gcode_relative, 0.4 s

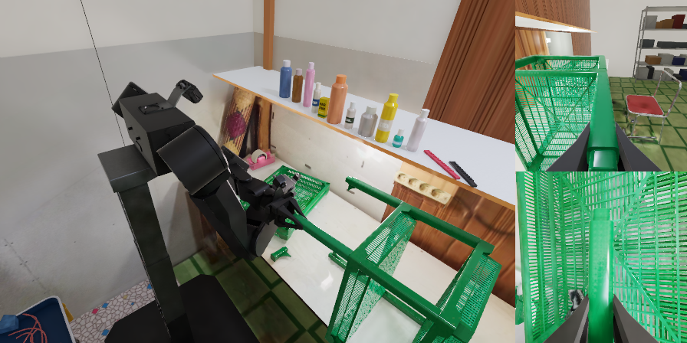R 464 7 113, 29 45 -85, 22 -89 -39, 20. L 216 -351 386, 11 -99 0, -99 -11 0, 20. Camera -181 -690 900, 49 66 -56, 80 -59 0

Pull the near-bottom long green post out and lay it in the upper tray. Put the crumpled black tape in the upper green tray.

T1 G91 G1 X0.1 Y0.7 Z-23.1 A-5.2 B-1.6 C1.3 S0.0
T2 G91 G1 X-0.2 Y0.8 Z-0.6 A0.0 B0.0 C0.0 S0.0
